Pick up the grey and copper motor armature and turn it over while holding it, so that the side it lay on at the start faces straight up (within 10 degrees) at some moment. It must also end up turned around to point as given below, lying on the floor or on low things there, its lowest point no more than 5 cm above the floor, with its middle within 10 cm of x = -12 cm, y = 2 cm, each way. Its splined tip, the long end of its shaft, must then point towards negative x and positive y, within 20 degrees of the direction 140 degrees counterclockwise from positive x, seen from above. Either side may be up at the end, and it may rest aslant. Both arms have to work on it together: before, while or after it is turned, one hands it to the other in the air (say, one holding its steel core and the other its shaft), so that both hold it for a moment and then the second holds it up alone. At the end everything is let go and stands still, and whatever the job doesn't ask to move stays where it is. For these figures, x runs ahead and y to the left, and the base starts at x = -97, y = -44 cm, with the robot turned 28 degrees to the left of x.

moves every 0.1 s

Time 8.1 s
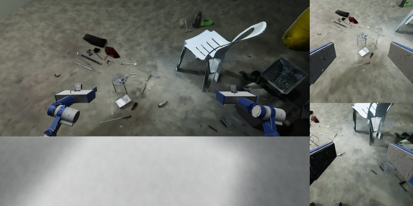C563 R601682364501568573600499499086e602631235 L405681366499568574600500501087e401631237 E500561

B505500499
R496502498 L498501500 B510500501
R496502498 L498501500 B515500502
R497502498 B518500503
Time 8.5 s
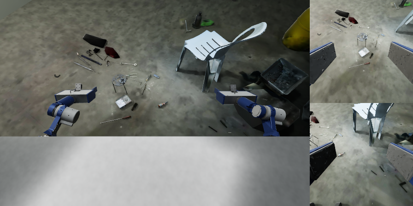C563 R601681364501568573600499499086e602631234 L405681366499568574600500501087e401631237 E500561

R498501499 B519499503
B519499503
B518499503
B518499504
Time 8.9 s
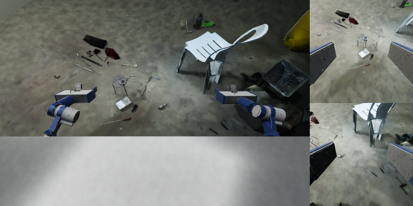C563 R601682364501568573600499499086e602631234 L405681366499568574600500501087e401631237 E500561

B518499504
B519499504
B519499504
B519499504
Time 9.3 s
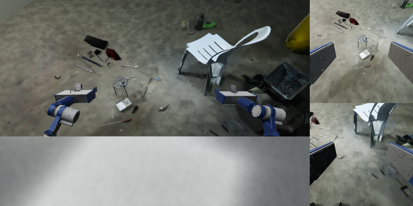C563 R601682364501568573600499499086e602631234 L405681366499568574600500501087e401631237 E500561

B519499504
B519499504
B519499504
B519499504
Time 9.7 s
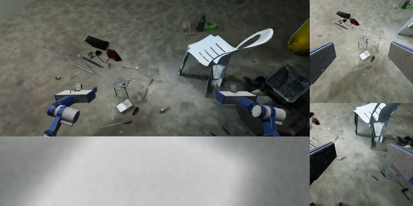C563 R601682364501568573600499499086e602631234 L405681366499568574600500501087e401631237 E500561

B519499503
B518499503
B518499504
B518499504
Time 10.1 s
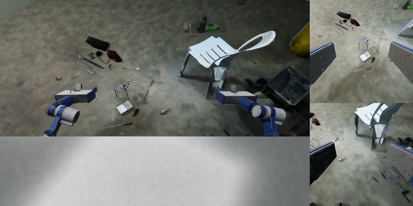C563 R601682364501568573600499499086e602631234 L405681366499568574600500501087e401631237 E500561

B519499504
B519500504
B519500503
B519500504
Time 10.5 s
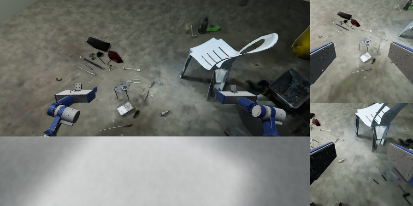C563 R601682364501568573600499499086e602631235 L405681366499568574600500501087e401631237 E500561

B519500504
B519500504
B519500504
B519500504
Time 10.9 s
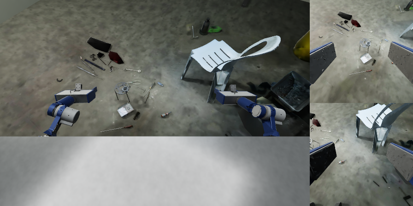C563 R601682364501568573600499499086e602631234 L405681366499568574600500501087e401631237 E500561

B519500504
B519500504
B519500503
B519500503
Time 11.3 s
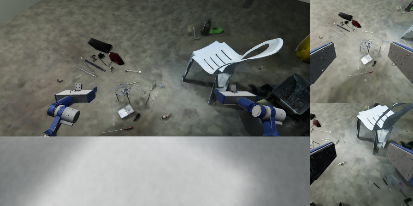C563 R601682364501568573600499499086e602631234 L405681366499568574600500501087e401631237 E500561

B519500503
B518500504
B518500504
B518500504
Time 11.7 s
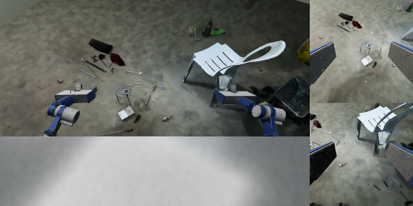C563 R601682364501568573600499499086e602631235 L405681366499568574600500501087e401631237 E500561

B519501504
B519501504
B519501504
B519500504
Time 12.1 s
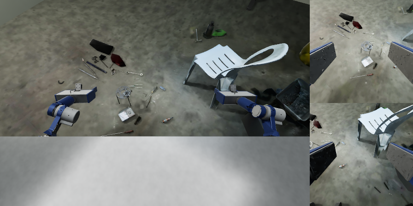C563 R601682364501568573600499499086e602631234 L405681366499568574600500501087e401631237 E500561

B519500504
B519500504
B519500503
B519500503
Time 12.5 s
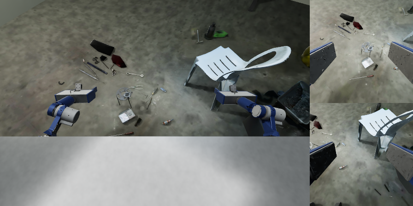C563 R601682364501568573600499499086e602631234 L405681366499568574600500501087e401631237 E500561

B519500504
B519500504
B519500504
B519500504
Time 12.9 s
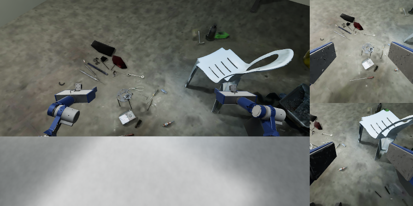C563 R601682364501568573600499499086e602631234 L405681366499568574600500501087e401631237 E500561

B519500504
B519501504
B518501503
B518501503
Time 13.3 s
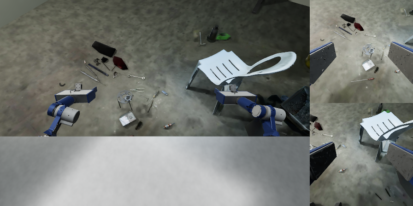C563 R601682364501568573600499499086e602631235 L405681366499568574600500501087e401631237 E500561

B518500504
B519500504
B519500504
B519500504
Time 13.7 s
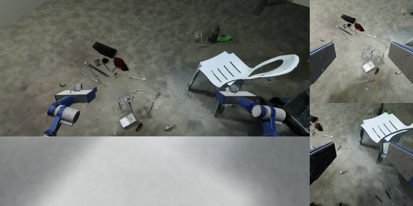C563 R601682364501568573600499499086e602631234 L405681366499568574600500501087e401631237 E500561

B519500504
B519500504
B519500504
B519500504
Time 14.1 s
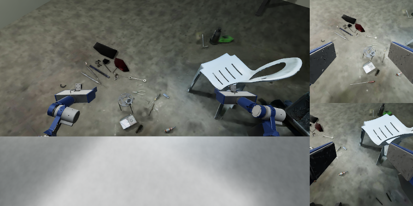C563 R601682364501568573600499499086e602631234 L405681366499568574600500501087e401631237 E500561

B519500504
B519501503
B519501503
B519501504
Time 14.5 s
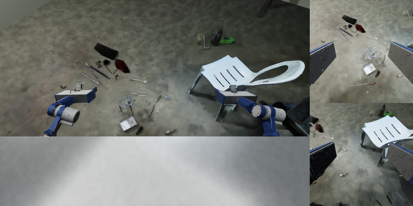C563 R601682364501568573600499499086e602631234 L405681366499568574600500501087e401631237 E500561

B519500504
B519500504
B519500504
B519500504
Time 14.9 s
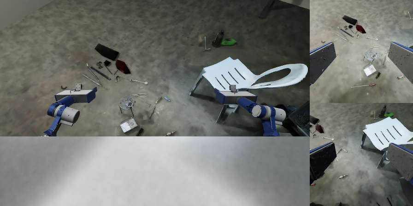C563 R601682364501568573600499499086e602631234 L405681366499568574600500501087e401631237 E500561

B519500504
B519500503
B518500503
B518500504
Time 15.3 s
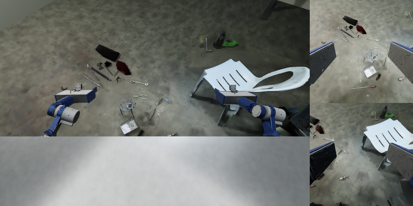C563 R601682364501568573600499499086e602631235 L405681366499568574600500501087e401631237 E500561

B518500504
B519500504
B519500504
B519501504
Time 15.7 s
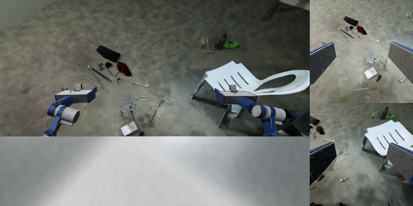C563 R601682364501568573600499499086e602631234 L405681366499568574600500501087e401631237 E500561

B519501504
B519501504
B519500504
B519500503
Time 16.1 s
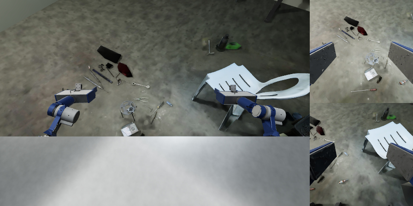C563 R601682364501568573600499499086e602631234 L405681366499568574600500501087e401631237 E500561

B519500503
B519500504
B519500504
B519500504
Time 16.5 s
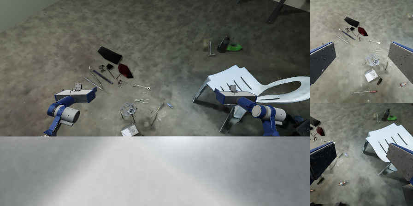C563 R601682364501568573600499499086e602631234 L405681366499568574600500501087e401631237 E500561

B519500504
B519500504
B519500504
B519500503
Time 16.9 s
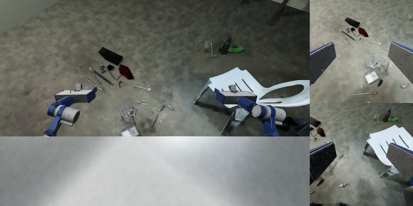C563 R601682364501568573600499499086e602631234 L405681366499568574600500501087e401631237 E500561

B519500504
B519500504
B519500504
B519501504
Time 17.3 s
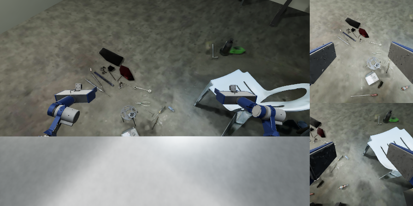C563 R601682364501568573600499499086e602631234 L405681366499568574600500501087e401631237 E500561

B519501504
B514501502
B509500501
hold
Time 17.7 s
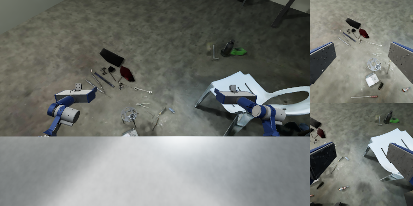C563 R601682364501568573600499499086e602631234 L405681366499568574600500501087e401631237 E500561

hold
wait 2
L501503500499501500500e500500501
L505510500498503502500e500500504
L511521500496507503500e501500508
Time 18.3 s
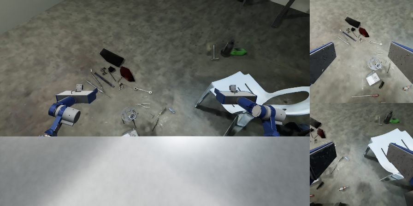C563 R601682364501568573600499499086e602631234 L406685365500570572600502498087e401631238 E500561

L517532499493510504500e503500513
L521538498492512505500e503499517
L525544496491516506500e504499519
L527548492490518506500e505498522
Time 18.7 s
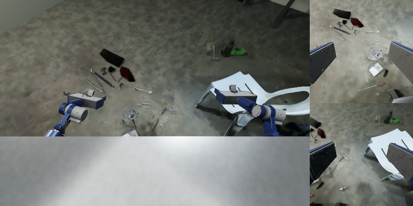C563 R601682364501568573600499499086e602631234 L414703363508579561597509476087e402630245 E500561

L527549489489519506500e505497524
L526550486489520506500e505496526
L525548483490520505500e505495527
L522545480490521505500e506494527
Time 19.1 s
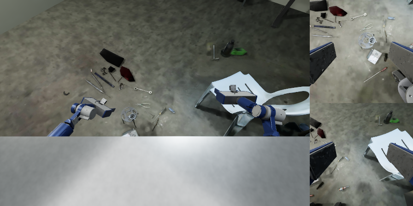C563 R601682364501568573600499499086e602631234 L424722357515587546586511450087e404629254 E500561

L518540478490521505500e506492527
L515536476491520504500e505491527
L511532475492519503500e505491525
L507527475492518503500e505491524
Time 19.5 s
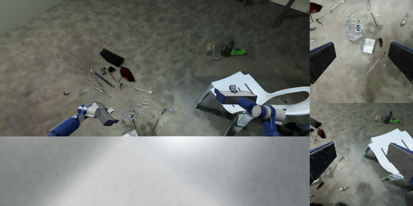C563 R601682364501568573600499499086e602631234 L430740345521595525562507422087e407625266 E500561

L504522476493516503500e505490522
L501517479494514502500e504491518
L499513481495511502500e504492516
L498509485497509501500e503494511
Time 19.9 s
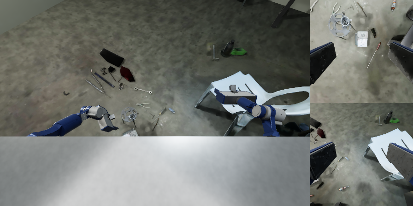C563 R601682364501568573600499499086e602631234 L430747336522597513545502411087e408621274 E500561

L498506489498507501500e502495508
L499503494498503501500e501497506
L500501498e501498504
hold
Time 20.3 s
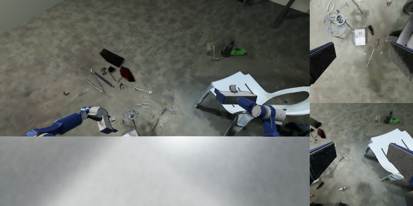C563 R601682364501568573600499499086e603631234 L430748333521597509541500409087e409620276 E500561

hold
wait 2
R496511499500498500500 L505510499501502495500
R492521498499496500500 L511520498501503491500
R491526497499496500500 L513525498500502490500
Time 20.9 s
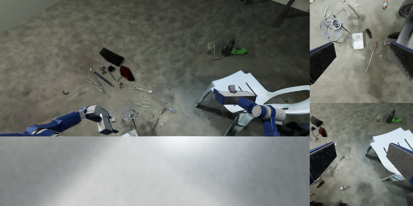C563 R599682363498569573600500502086e604631234 L433748332530595509537497407087e409618279 E500561

R491526497499496500500 L513521500502502491500
R495515498 L508514502500501493500
R495515498500497500500 L507517500499502493500
R492521499500496499500 L510520496502502493500e492523502
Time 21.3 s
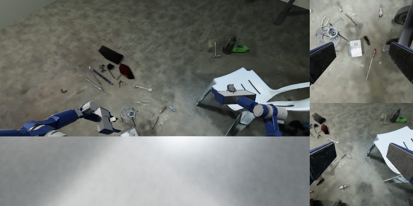C563 R596679363495569573600500507086e605630234 L437746332539591510534495406087e407616282 E500561

R495516499 L506515500500502494500
R495516498500497500500 L506516499500502494500
R496511499 L505513500500502495500
R495516498499498500500 L507515499501501495500
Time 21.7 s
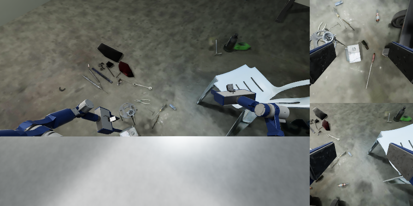C563 R594677361492570571599500511086e607630234 L441742332548587509530493405087e404616282 E500561

R496512499 L505512500500501495500
R495515499500497500500 L507515497501501494500e498518505
R496511500 L505512499500502495500e498515507
R495516499500498500500 L507514499501501495500
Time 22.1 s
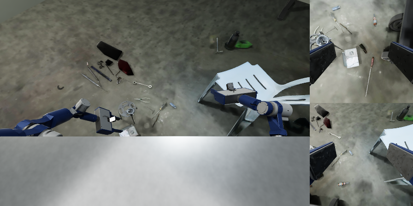C563 R592674361490570571599500514086e608630235 L444738331555583509527492404087e403616282 E500561

R496511499 L505511501501502495500
R495515498500498500500 L507515497501501495500e498521502
R496511499 L504513499500501496500e499518505
R495516499499497500500 L507514499501501495500
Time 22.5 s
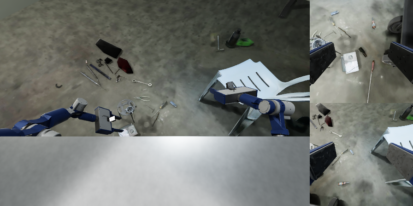C563 R590671360488570570599500517086e609630235 L446735331561579508524491403087e401616282 E500561

R496512499 L505512500500502495500
R495515498500497499500 L507515499501501494500
R495512499 L505512500501502495500
R495516499500498500500 L507515498501501495500e499521503
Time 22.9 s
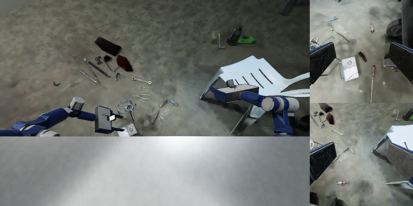C563 R588666360486571569598499521086e611629237 L449731330567574507521491403087e400616281 E500561

R496511499 L505512499500501495500
R495516498500497500500 L507514499501501495500
R496511499 L505512500501502495500
R495516499500498500500 L508515498501501495500
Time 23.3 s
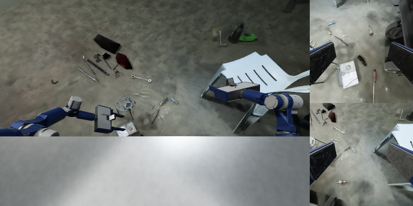C563 R585662359483571569597499524086e612629238 L452726330573568507518491402087e399615282 E500561

R496512499 L505512500500501495500
R495515499500497500500 L507514498501501494500
R496512499 L505513499501502495500
R495515499500498500500 L507515499501501495500
